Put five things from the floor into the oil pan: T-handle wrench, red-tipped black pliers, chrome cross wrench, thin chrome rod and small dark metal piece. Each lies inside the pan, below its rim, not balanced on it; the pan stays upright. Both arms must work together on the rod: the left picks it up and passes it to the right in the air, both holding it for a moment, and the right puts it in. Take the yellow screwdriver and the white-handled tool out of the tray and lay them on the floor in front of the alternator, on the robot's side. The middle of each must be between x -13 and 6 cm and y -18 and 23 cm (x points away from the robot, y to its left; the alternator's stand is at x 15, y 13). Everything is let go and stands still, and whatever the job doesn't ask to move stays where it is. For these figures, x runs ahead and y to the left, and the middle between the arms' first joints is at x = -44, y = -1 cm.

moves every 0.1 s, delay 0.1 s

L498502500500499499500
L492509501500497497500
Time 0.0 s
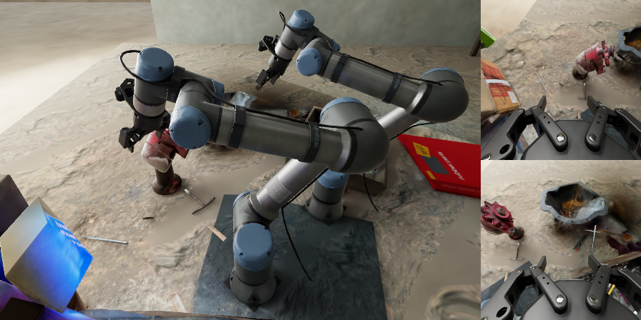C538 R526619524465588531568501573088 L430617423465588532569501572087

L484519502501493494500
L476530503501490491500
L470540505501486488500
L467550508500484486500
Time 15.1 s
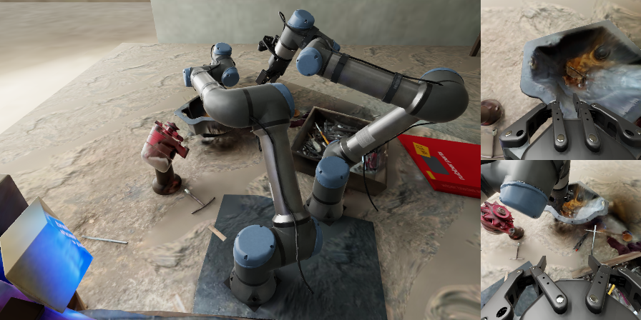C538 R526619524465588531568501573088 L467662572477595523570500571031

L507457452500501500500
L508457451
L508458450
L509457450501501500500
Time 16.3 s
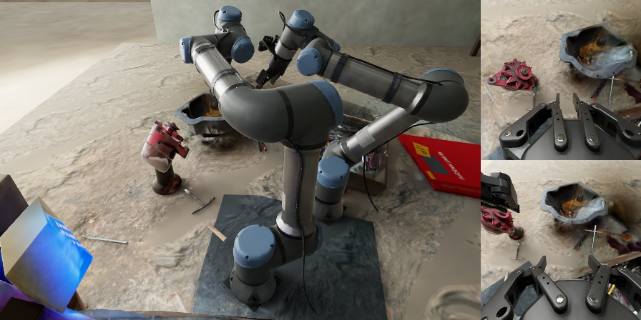C538 R526619524465588531568501573088 L477618518476594524571500570031

L513463448
L513464448
L509477467
L504490486
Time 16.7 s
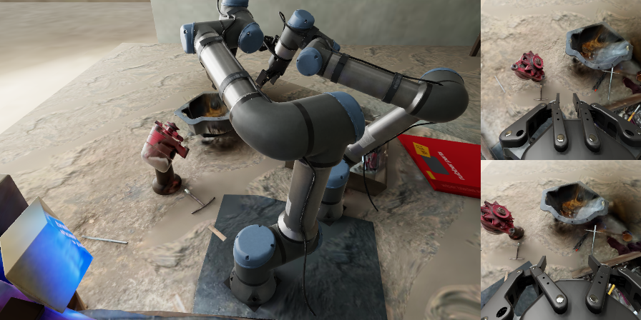C538 R526619524465588531568501573088 L482605500476594524571500570031

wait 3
L498504500
L492515502
L482532503
L472548503
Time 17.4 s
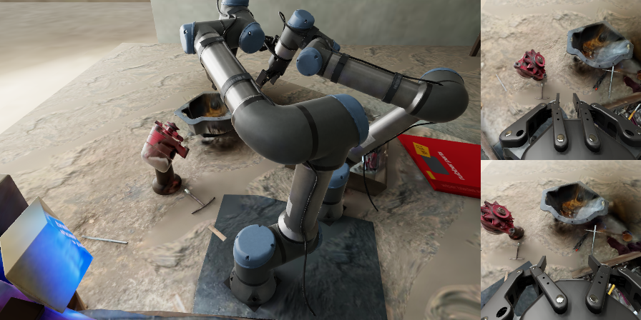C538 R526619524465588531568501573088 L481607499476594524571500570031

L465563499
L461575494
L459585487
L460592479
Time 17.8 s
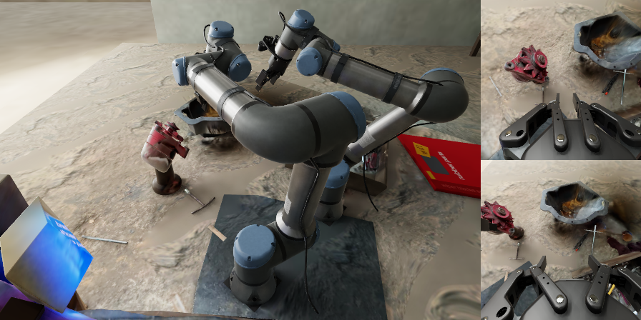C538 R526619524465588531568501573088 L469630498476594524571500570031

L463595469
L470595461
L477592454
L486586450
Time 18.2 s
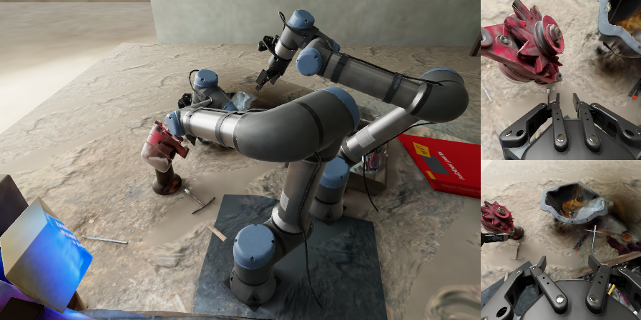C538 R526619524465588531568501573088 L456664487476594524571500570031

L494578448
L501567450
L506556455
L509544462
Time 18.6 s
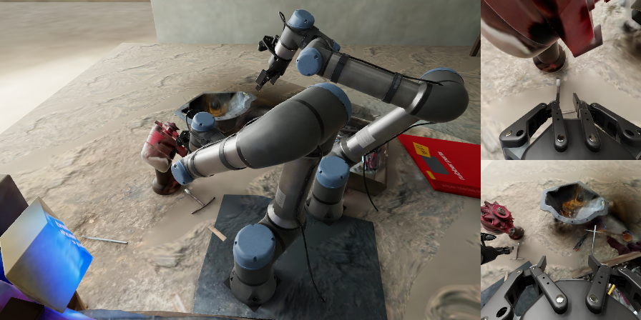C538 R526619524465588531568501573088 L454692469477594524571500570031

L509531471
L506518481
L503507492
L501502498
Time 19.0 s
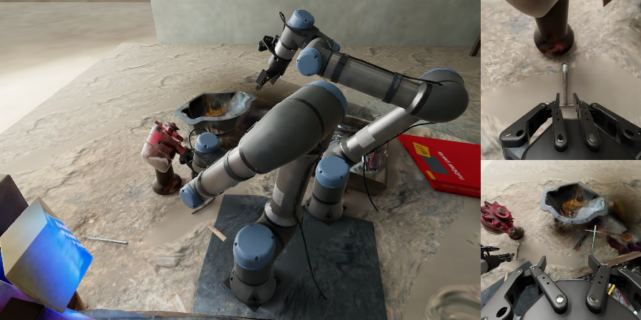C538 R526619524465588531568501573088 L457703459477594524571500570031

hold
hold
hold
L497508503
L493525510500499500500
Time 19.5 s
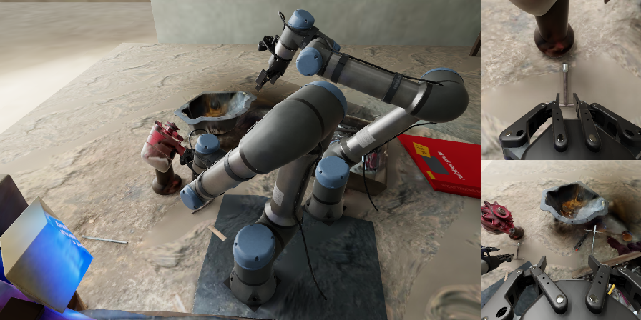C538 R526619524465588531568501573088 L457703459476594524571500570031

L490542515500498500500
L493541513
L496523507
L500507502
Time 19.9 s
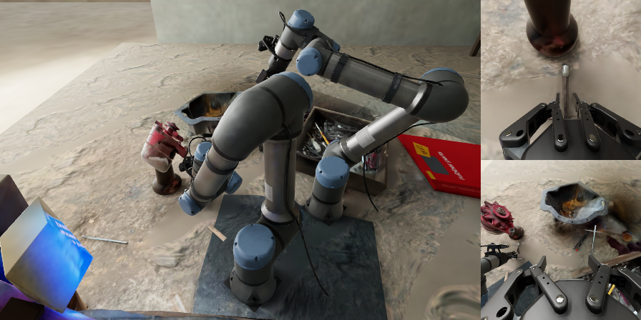C538 R526619524465588531568501573088 L454715464476594524570500571031

hold
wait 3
L500500500500499500490
L500501500500499500490
L500501500500500500491
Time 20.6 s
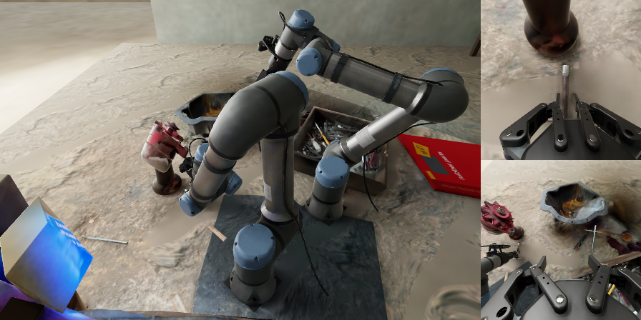C538 R526619524465588531568501573088 L454716464476594523570500572025

L499502500
hold
L499502500
hold
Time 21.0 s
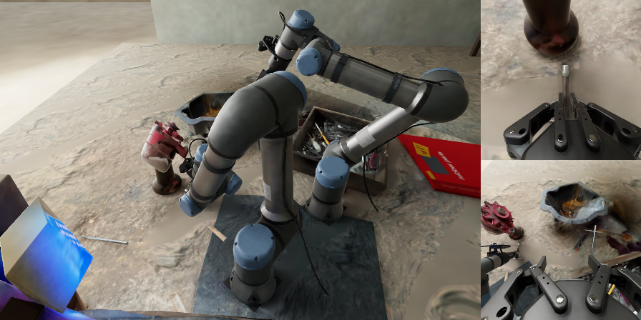C538 R526619524465588531568501573088 L454717464476594523570500571020

L500501500
L500501500
hold
L500501500
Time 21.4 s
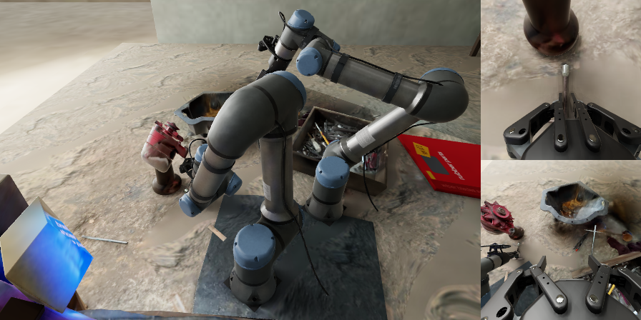C538 R526619524465588531568501573088 L454717464476594523570500571020

hold
L500501500
hold
L500501500
L500501500
hold
L500501500
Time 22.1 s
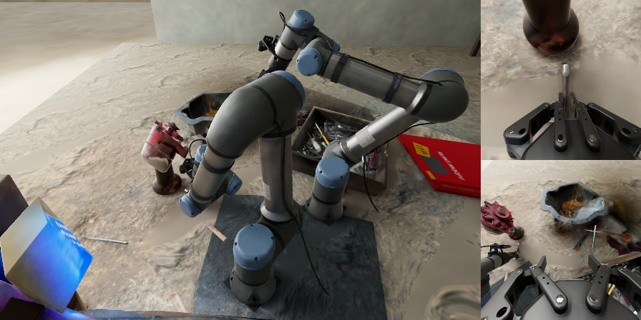C538 R526619524465588531568501573088 L454718464476594523570500571020

hold
L500501500
hold
L500501500
L500500500
hold
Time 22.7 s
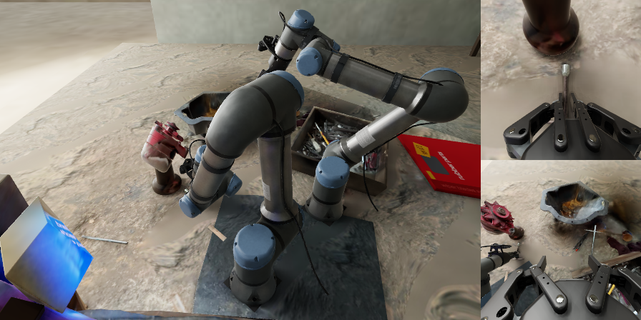C538 R526619524465588531568501573088 L454718464476594524570500571020

L500499500
L500498500
L500497500
L500497500
L500499500
hold
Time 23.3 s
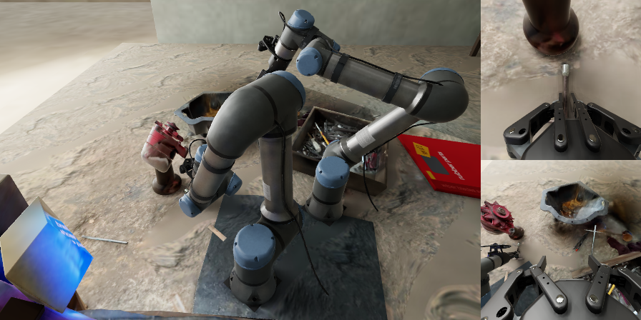C538 R526619524465588531568501573088 L454717464476594523570500571020

L500501500
hold
hold
hold
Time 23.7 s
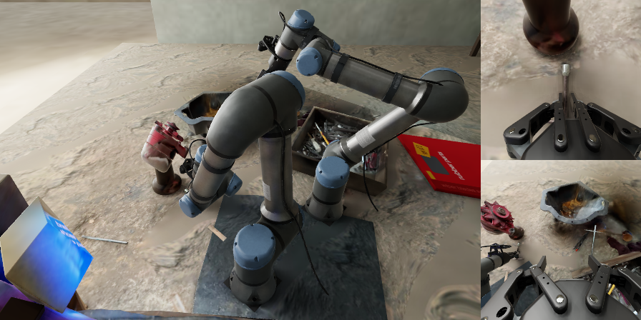C538 R526619524465588531568501573088 L454718464476594523570500571020

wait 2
L500500500500500500491
L500500500500500500491
L500500500500500500484
L500500500500500500492
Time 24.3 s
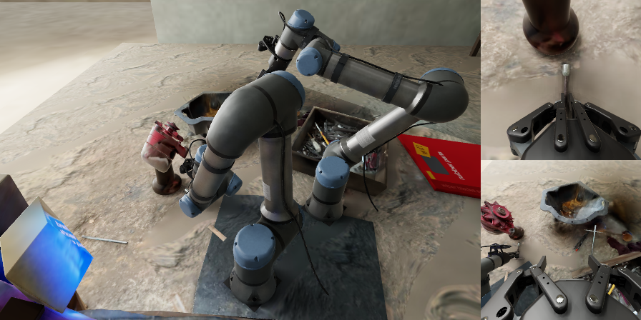C538 R526619524465588531568501573088 L454718464476594523570500571011

L500500500500500500493
hold
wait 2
L505489505
L511477510
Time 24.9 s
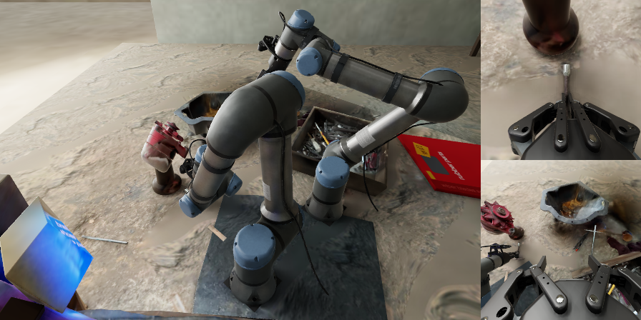C538 R526619524465588531568501573088 L454717464476594523570500572009

L515463523
L516459531500501501491
L515456541501504501491
L515456543501506500491
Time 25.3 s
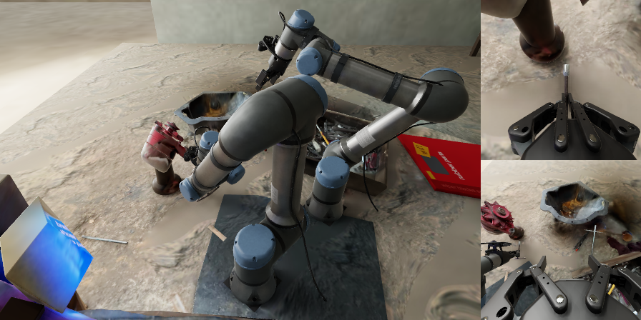C538 R526619524465588531568501573088 L459706472476594524570500571009

L513457546500507500491
L513458547500507500491
L511459547500508501491
L511460547500508500491
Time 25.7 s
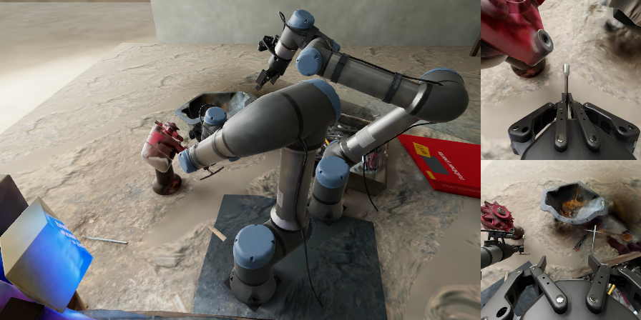C538 R526619524465588531568501573088 L464690488478594526576500565009

L510461549500507500491
L510461550500507500491
L510462550500507500491
L510462549500507500491
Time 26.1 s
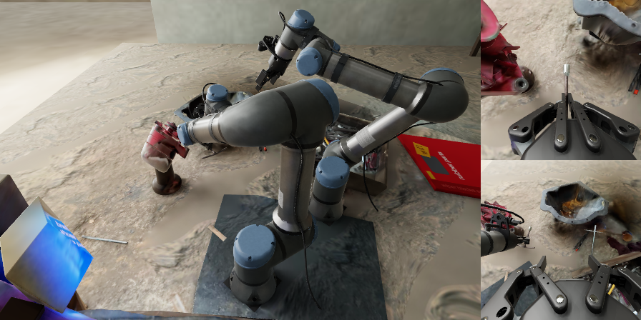C538 R526619524465588531568501573088 L468676506480594528582500558009

L510463550500507500491
L509463550500507500491
L509463551500508500491
L509464551500508500491
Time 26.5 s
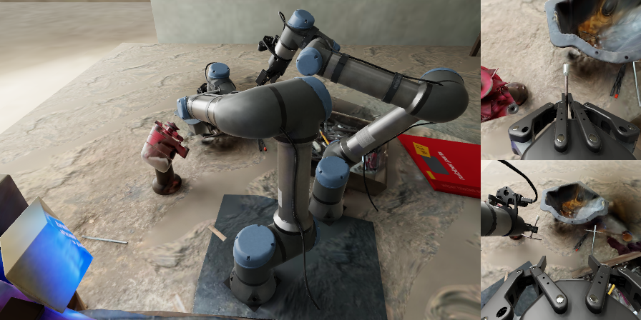C538 R526619524465588531568501573088 L471663524483594529586500550009

L509464551500508500491
L509464551500507500491
L509464551500507500491
L509464551500507500491
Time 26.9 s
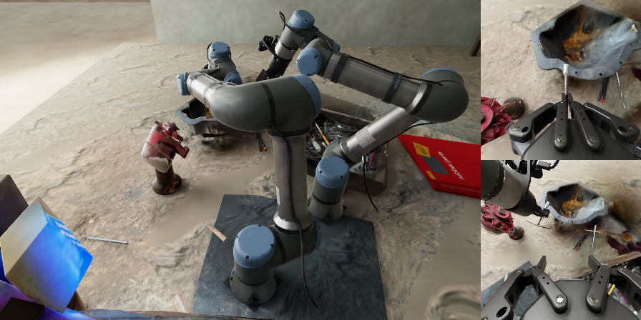C538 R526619524465588531568501573088 L473650542486594531591500542009

L508465551500507500491
L508465551500507500491
L508466552500507500491
L509465552499508500491
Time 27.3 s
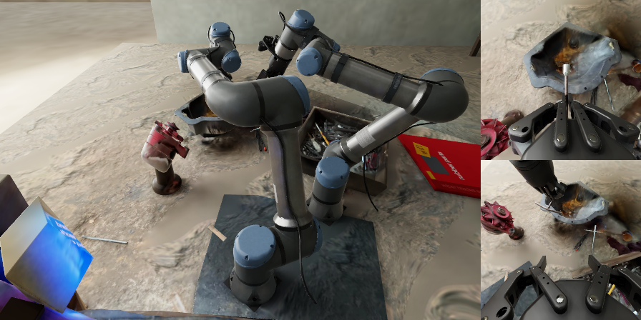C538 R526619524465588531568501573088 L476637561488594532594500534009

L508466552499506500491
L508466552500505500491
L506479533
L503492514
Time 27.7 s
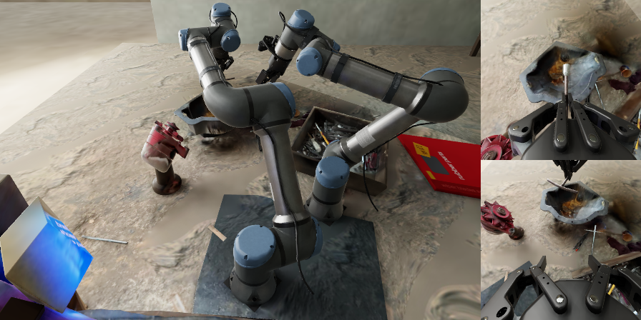C538 R526619524465588531568501573088 L479623581491594533596500527009

L502502499
L501498500
L501496500
L501496499
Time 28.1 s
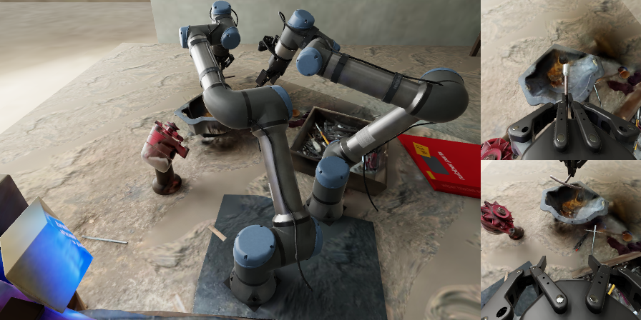C538 R526619524465588531568501573088 L479624581491594533596500527009

L501497499
hold
hold
L501498500
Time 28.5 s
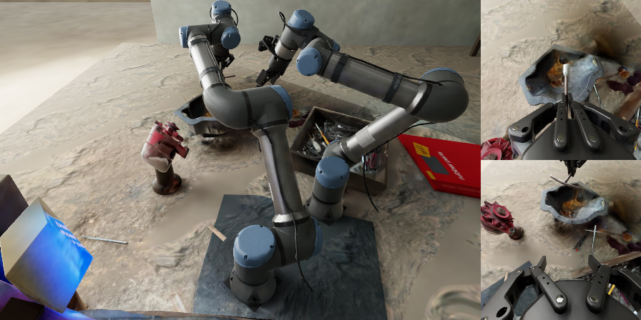C538 R526619524465588531568501573088 L479624581491594533596500527009

L501498500
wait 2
L499507503
L494528512
L488559522
L483590529
L481610528
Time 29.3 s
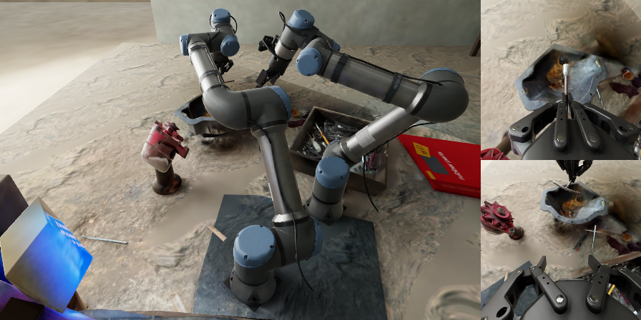C538 R526619524465588531568501573088 L476640587491594533596500527009

L482620523
L484619514
L488609506
L492588500
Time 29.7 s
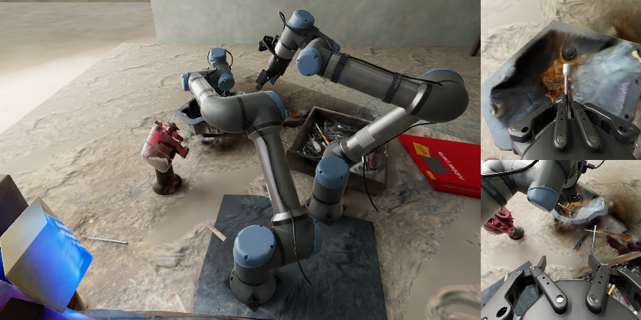C538 R526619524465588531568501573088 L471676593491594533596500527009

L495559497
L497528497
L498510499
L499503500
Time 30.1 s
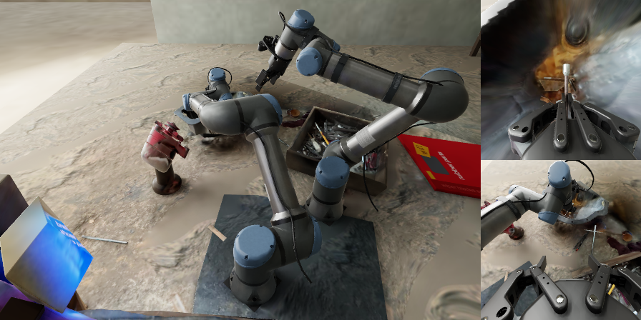C538 R526619524465588531568501573088 L470695593491594533596500527009

L499503500
L499503499
L499503499
L499503499
L499502499
L499502499
L499502500
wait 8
L500506499
L500512499
L500517498
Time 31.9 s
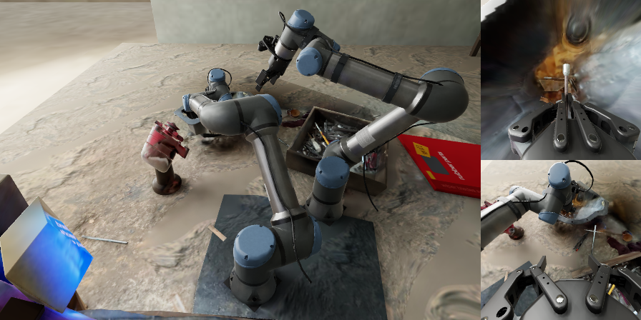C538 R526619524465588531568501573088 L469696593491594533596500527009

L500512499
L500507500
L500504501
L500503501500500500515
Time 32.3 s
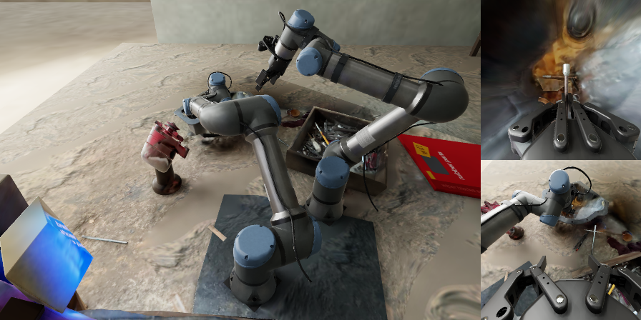C538 R526619524465588531568501573088 L469701592491594533596500527009

L500501501500500500515
L500500500500500500515
hold
L495489500
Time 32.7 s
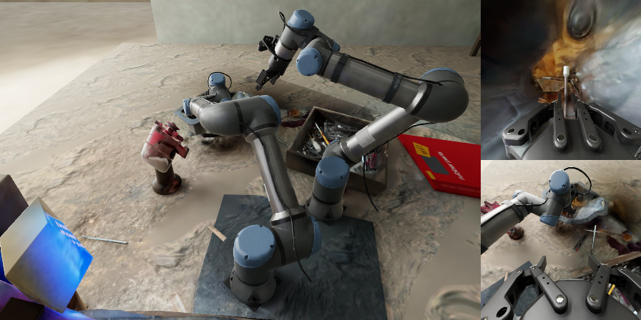C538 R526619524465588531568501573088 L469701593491594533596500527023

L489476502
L479460497
L473451492
L467447484500500500507
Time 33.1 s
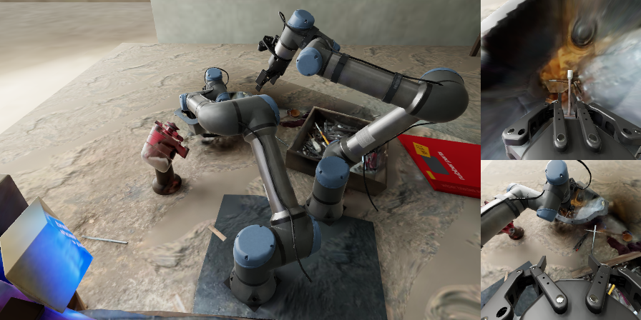C538 R526619524465588531568501573088 L465693592491594533596500527023

L465448481500499500507
L464450477500499500507
L464450476
L464451475
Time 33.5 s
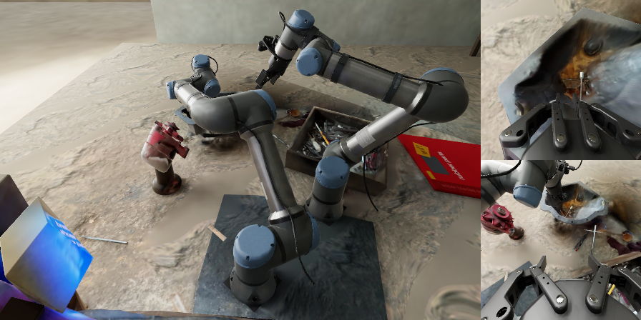C538 R526619524465588531568501573088 L452675585491594532596500528031

L464452474500499500500
L477469483
L490485492
L501497500
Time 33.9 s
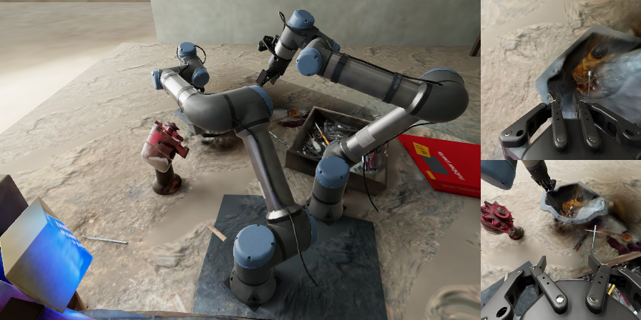C538 R526619524465588531568501573088 L441662578491594532596500529031

L501498500
L501498500
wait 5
L493501494500499500500
L470506477498495500500
L436514451497489499500
L405521421495482498500
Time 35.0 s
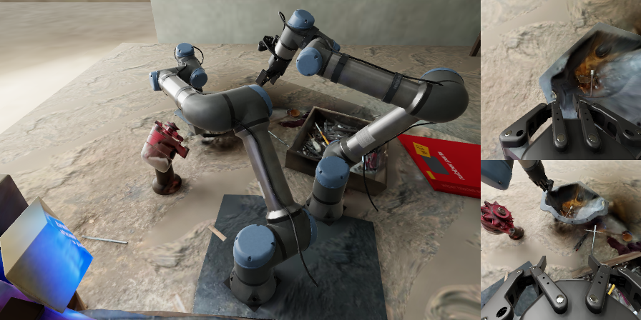C538 R526619524465588531568501573088 L435663573490595530595500532031

L388528392494477496500
L424519422496483498500
L425522405496481497500
L424528379495478496500
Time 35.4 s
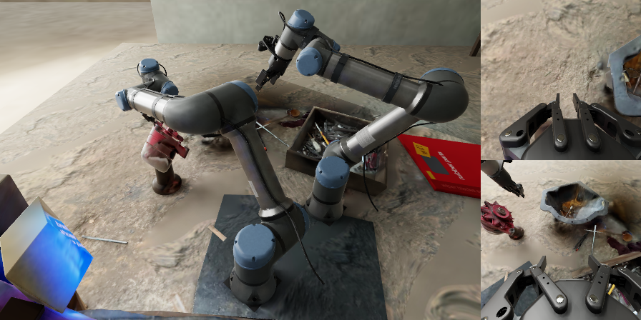C538 R526619524465588531568501573088 L402672541487597522584499554031

L432525389495480496500
L445526382495479496500
L456530364495476495500
L461528376496479495500
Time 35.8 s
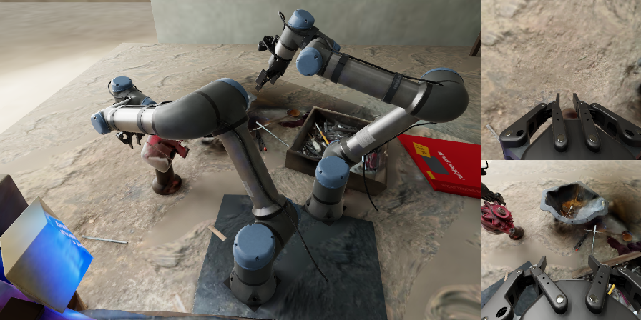C538 R526619524465588531568501573088 L381681501488598513569499573031

L479526381496480496500
L492529376496478495500
L494526387496480495500
L506522402498482495500
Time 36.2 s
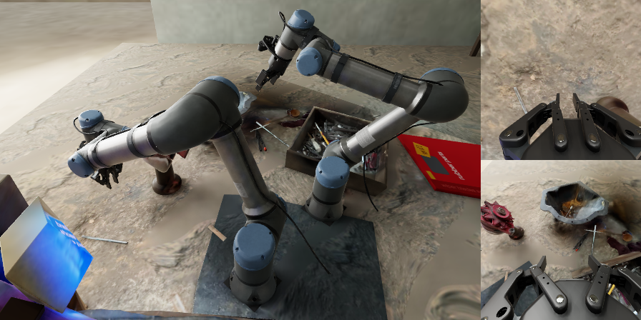C538 R526619524465588531568501573088 L373693448494600503542500591031

L516523408498483496500
L525529388498478494500
L524521420498483496500
L517513451499489497500
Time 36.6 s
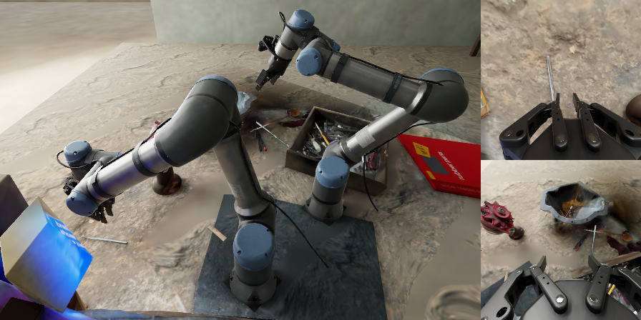C538 R526619524465588531568501573088 L379701420498600501524500597031

L508506478499495499500
L501501494
hold
hold
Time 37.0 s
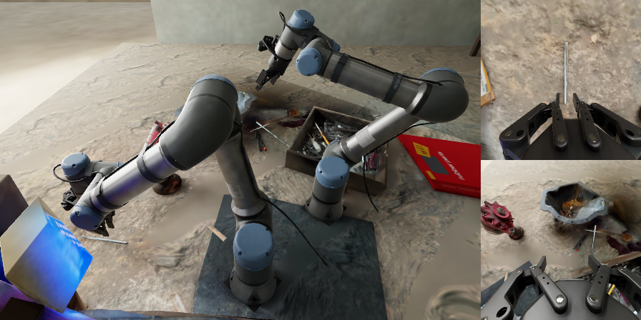C538 R526619524465588531568501573088 L382703411500600500518500598031

hold
L501515500
L506542500
L511554500
L509537500
L504512500
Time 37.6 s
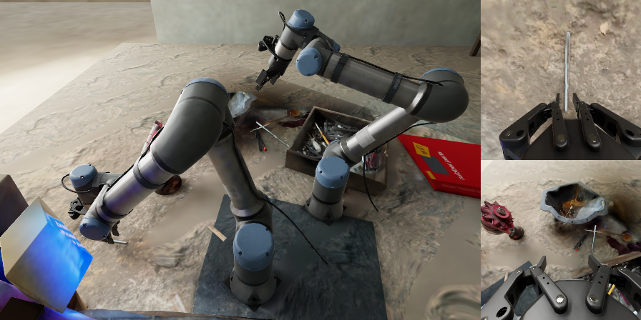C538 R526619524465588531568501573088 L384715411500600500518500598031

hold
hold
hold
L500502500500500500490
L500502500500500500490
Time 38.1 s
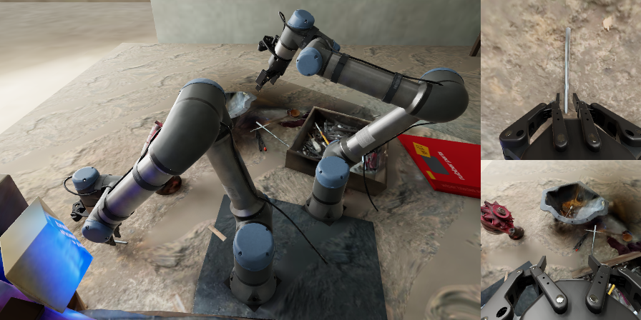C538 R526619524465588531568501573088 L385717411500600500518500598030

L500502500500500500491
L500502500
L500502500
L500502500
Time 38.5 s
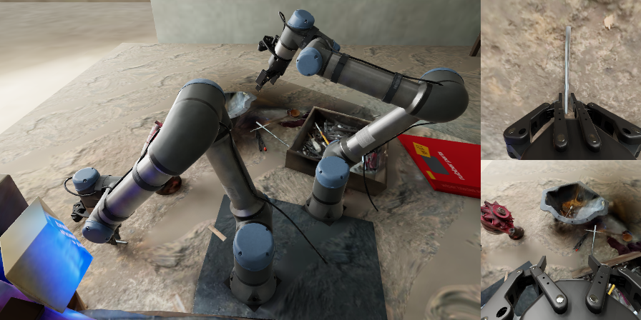C538 R526619524465588531568501573088 L385717411500600500518500598020

hold
L499501500
L499501500
hold
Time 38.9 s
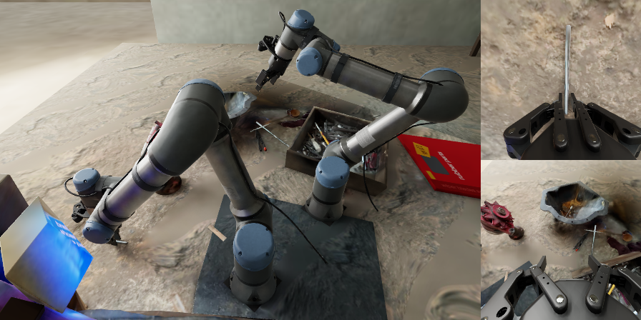C538 R526619524465588531568501573088 L385718411500600500518500598020

hold
L499501500
hold
L500500500
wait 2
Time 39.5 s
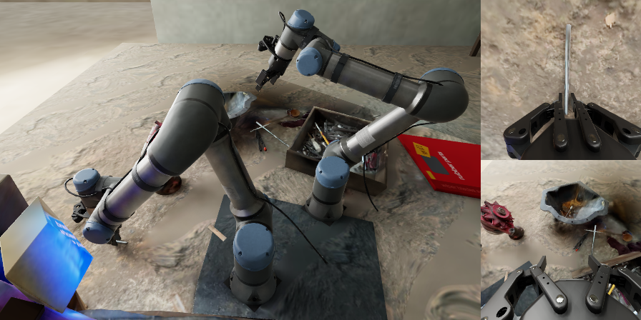C538 R526619524465588531568501573088 L385718411500600500518500598020

hold
hold
L500499500
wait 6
L499499500500500500491
L499499500500501500491
L499500500500500500485
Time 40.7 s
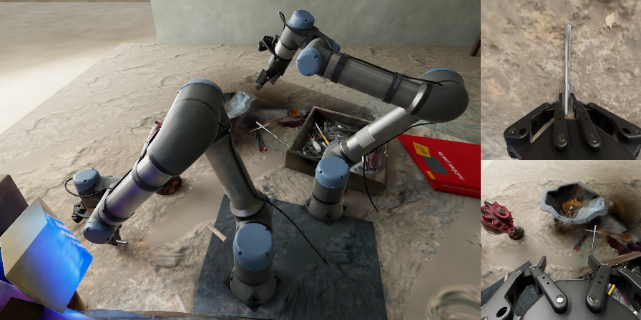C538 R526619524465588531568501573088 L385718411500600500518500598011

L500500500500500500493
L500500500500500500493
L500500500500500500495
L500500500500500500495
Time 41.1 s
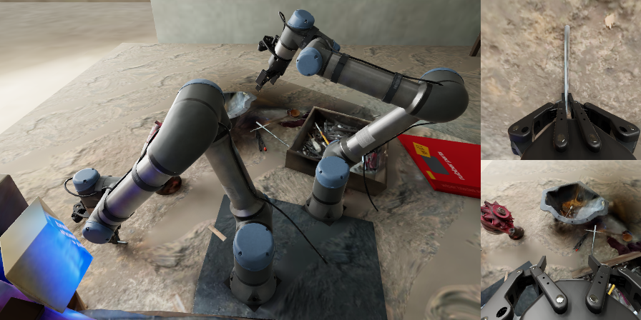C538 R526619524465588531568501573088 L385718411500600500518500598009

L500500500500500500495
hold
hold
L509490502
L519480504
